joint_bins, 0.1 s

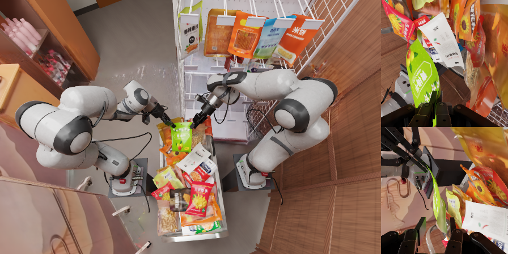R joints 49 -6 -16 -151 63 115 -51, 206 -37 312, -52 64 -56, 34 -45 -83, 39. L joints -29 -15 -1 -158 -60 124 -103, 224 86 296, -37 -60 -71, 78 21 -59, 4. Camera -244 9 1275, 42 -3 -91, -5 -100 1

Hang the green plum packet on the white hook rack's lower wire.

129 129 128 128 130 129 127 114 128 128 128 128 128 128 128 0
